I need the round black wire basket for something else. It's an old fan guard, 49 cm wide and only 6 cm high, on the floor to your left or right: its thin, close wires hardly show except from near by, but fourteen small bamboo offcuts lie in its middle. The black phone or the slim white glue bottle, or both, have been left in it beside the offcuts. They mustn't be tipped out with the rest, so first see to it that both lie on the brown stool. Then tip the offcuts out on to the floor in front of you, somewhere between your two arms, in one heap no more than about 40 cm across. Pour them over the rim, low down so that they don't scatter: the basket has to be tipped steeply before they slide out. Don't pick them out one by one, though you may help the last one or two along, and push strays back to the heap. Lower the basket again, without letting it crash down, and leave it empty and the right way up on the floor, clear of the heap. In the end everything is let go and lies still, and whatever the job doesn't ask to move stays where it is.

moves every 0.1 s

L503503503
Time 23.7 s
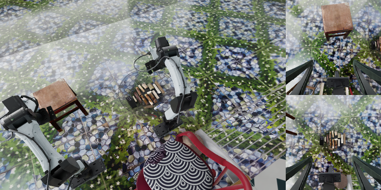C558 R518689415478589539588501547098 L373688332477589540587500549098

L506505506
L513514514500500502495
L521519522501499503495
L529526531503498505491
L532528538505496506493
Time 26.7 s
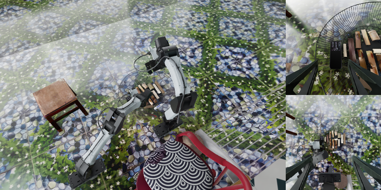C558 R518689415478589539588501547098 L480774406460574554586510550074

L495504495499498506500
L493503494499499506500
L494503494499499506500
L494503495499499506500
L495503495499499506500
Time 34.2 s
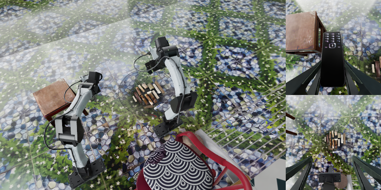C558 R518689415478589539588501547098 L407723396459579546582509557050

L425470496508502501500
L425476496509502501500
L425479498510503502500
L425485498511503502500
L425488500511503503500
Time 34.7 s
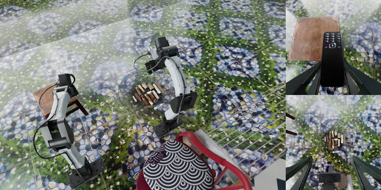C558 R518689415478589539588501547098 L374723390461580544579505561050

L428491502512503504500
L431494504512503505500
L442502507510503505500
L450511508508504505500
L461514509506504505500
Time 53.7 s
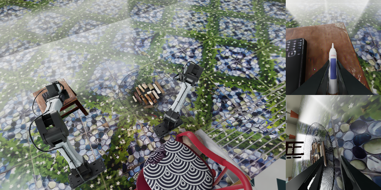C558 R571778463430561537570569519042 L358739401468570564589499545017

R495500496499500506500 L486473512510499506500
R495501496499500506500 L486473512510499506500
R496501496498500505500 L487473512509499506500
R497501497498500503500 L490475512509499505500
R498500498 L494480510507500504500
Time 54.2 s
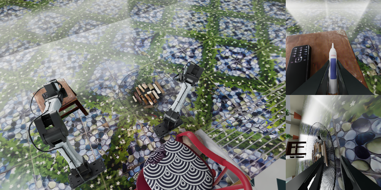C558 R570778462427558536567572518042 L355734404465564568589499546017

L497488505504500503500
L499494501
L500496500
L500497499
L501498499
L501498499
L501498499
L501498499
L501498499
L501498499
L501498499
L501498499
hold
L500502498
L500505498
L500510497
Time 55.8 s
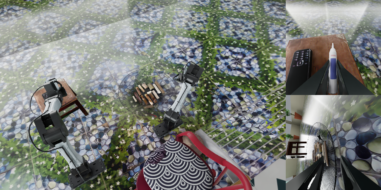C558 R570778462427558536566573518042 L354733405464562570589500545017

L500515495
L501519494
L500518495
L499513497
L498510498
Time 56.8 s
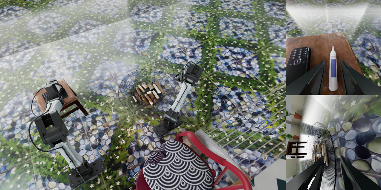C558 R570778462427558536567573518042 L354736404464560571589500545040

L499512496
L499509497
L499506499
L499506499
L500506499
L500506500
L500506500
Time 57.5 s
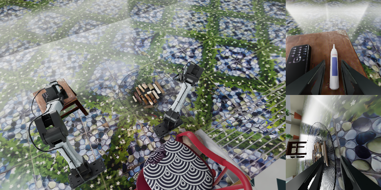C558 R570779462427558536567572518042 L354737403464561571589500546040

L500505500
L500504500
L500502500
hold
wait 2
R497503500 L501495499
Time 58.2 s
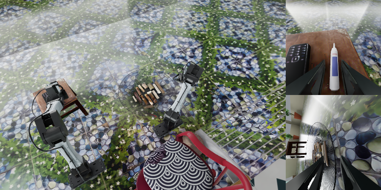C558 R570779462427558536567572518042 L354738403464561570589500546040

R493508499 L502490498
R486515498 L503478496
R482520499 L504465493
R480518500 L505451491
R483514503503500499500 L506438491
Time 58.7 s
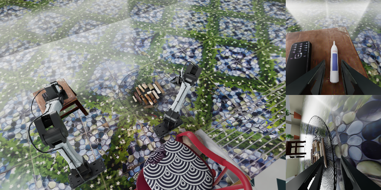C558 R564786458426558534566574515042 L355735401465565568589500546040

R488510504504500499500 L506434490503501502500
R492506505504501499500 L508440487503501502500
R495503506504501499500 L510454482
R495500506503501499500 L511465479
R497497507503500499486 L512471478
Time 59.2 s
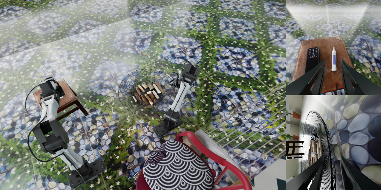C558 R561791457427559535566573516042 L357721398464562569589500546040

R498495507503500499486 L514476475
R499494507503500500465 L514479473
R500494506502500500472 L514479474
R499493505502500500491 L514478474
R500494504499501500493 L515478474
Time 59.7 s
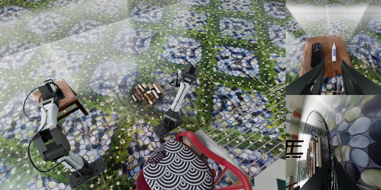C558 R560791458427558536567572520008 L361715388464563569589500546040

R500495503498501501493 L515479473
R500495503498502501493 L515479473
R500496502 L515480472
R500496502 L516480472
R500496502 L516481472
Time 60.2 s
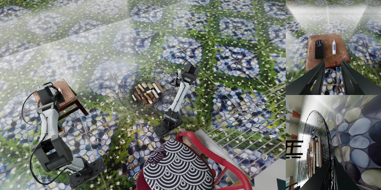C558 R560790459428559536567571519008 L365710380464562570589500546040

R501497501 L516482472
R501497501 L513486477
R501497501 L511489481
R500497501 L508493487
R500497501 L506495491
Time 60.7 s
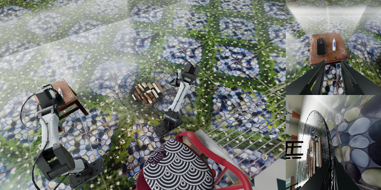C558 R560790459428559536567572517008 L368707374464562570589500546040

R500497501 L505494493
R500497501 L505493494
R499497501 L505493494
R499498501 L505492494
R499498501 L504493495
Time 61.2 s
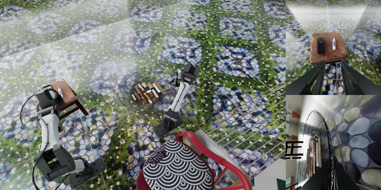C558 R560790459428559536567572517008 L369706373464562570589500546040

R499498500 L503495497
R499498500 L502499499
R498498499 L501502500
R498498500
R498498500
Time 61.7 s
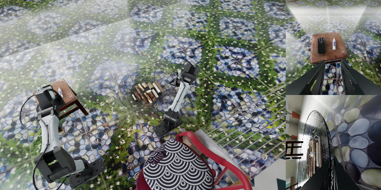C558 R560790459428559536568572517008 L369705372464562570589500546040

R498498499
R499498499
R499494503501498500493
R500490506502498498493
R501478516503495495493
R501468523504493492493
R497455531506490488493
R492446534508488485493
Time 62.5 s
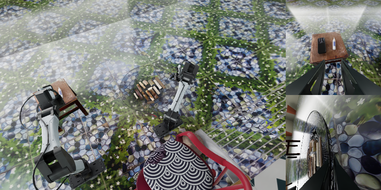C558 R562781468432564535573563525008 L369705372464562570589500546040

R486442531508487484493
R481442529508487484493
R477448519508488486493
R476453510507490487493
R476457501506492489493
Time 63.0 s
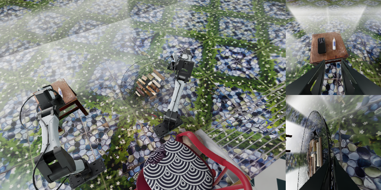C558 R554761480442574534580544542008 L369705372464562570589500546040

R477458498506493489493
R477460495507494490493
R477462493506495491493
R477464492507495492493
R477464494507496492493
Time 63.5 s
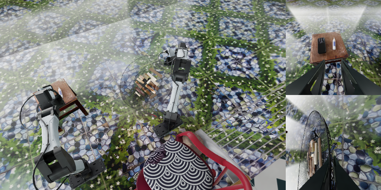C558 R546747478450579535582530549008 L369705372464562570589500546040

R476464493508496492493
R475462494509497492493
R474462493509497492493
R474462494510498492493
R475463494510498492493
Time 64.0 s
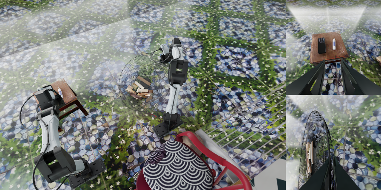C558 R537735473456581538581518555008 L369705372464562570589500546040

R475464494511499492493
R476465494511499493493
R476466494511499492493
R477465495511499492493
R477465496512500492493
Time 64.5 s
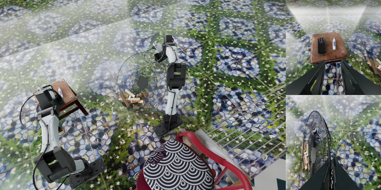C558 R525722466463583543580505560008 L369705372464562570589500546040

R477466494512500492493
R477466494512500492493
R476465494513500492493
R476465495513500492493
R475463495515501492493
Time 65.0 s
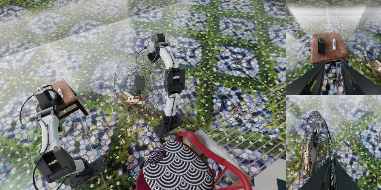C558 R514712458470583546577493564008 L369705372464562570589500546040

R474460495516501491493
R472457494518501491493
R471454494519501491493
R471451494521501491493
R471448495522501490493
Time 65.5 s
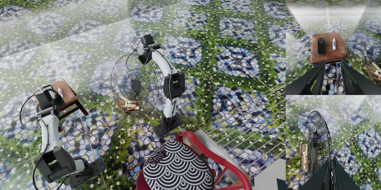C558 R500704447476583550571480567008 L369705372464562570589500546040

R472445496524502490493
R472444496525502490493
R473443496526503491493
R474442495526503491493
R474442494527504492493
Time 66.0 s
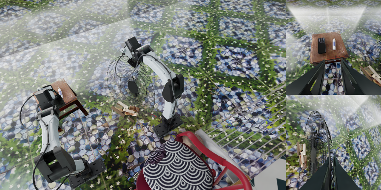C558 R487695436483581556563465569008 L369705372464562570589500546040

R474442493528504492493
R475446495528505493493
R476448498527505494493
R480454505526506495493
R482461510525507496493
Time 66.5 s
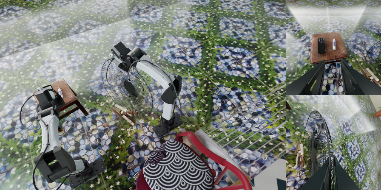C558 R475683422485574565553451569008 L369705372464562570589500546040

R487468517523508497493
R490471520521508497493
R493472525520508499493
R495472526520508499493
R496474527520507500493
